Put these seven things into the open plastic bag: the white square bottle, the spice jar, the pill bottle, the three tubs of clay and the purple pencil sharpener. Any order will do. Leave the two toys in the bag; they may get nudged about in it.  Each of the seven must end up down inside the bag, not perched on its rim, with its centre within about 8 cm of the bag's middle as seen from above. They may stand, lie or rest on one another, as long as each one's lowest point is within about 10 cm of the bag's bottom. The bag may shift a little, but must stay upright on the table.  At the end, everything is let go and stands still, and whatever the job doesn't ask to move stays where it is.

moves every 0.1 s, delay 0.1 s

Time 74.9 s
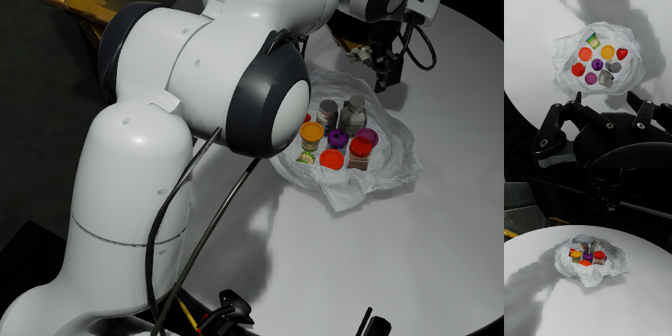C557 R549721441501600499463501593088e484616349

hold
hold
hold
hold
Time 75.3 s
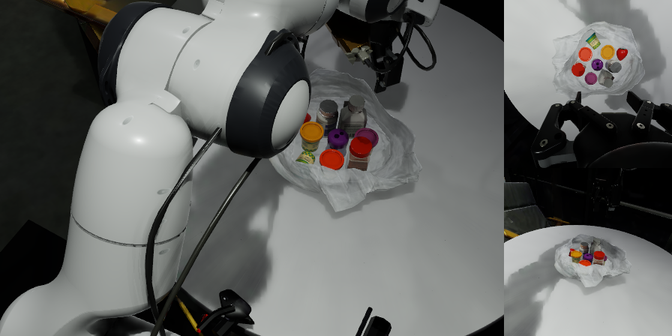C557 R549721441501600499463501593088e484616349

hold
hold
hold
hold
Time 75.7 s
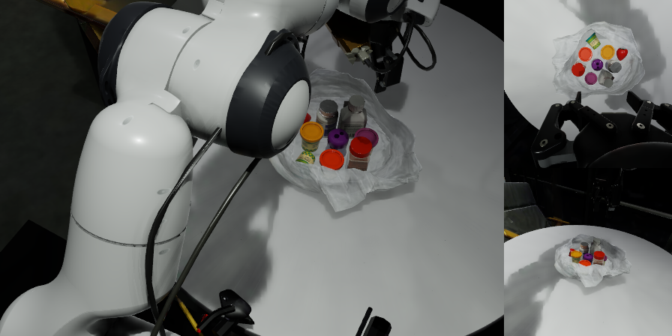C557 R549721441501600499463501593088e484616349

done
